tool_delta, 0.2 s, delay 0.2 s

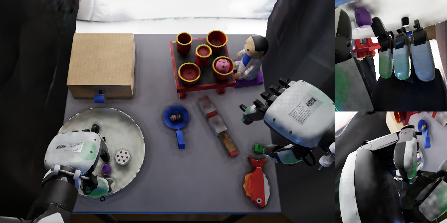R 173 573 215, -69 69 -20, 55 33 -76, 51, tips 36 108 76, 38 32 83, 11 74 12, 24 73 -4, 37 72 -19. L -123 679 175, 75 64 15, -19 0 98, 36, tips 50 -105 61, 49 -44 64, 29 -76 1, 46 -71 -7, 57 -73 -27. Camera 702, 0 91 41, 100 0 0

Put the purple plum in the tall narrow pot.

R500500500500500500505t500500500i500501500 L501500502500500501473t500508498i500492498
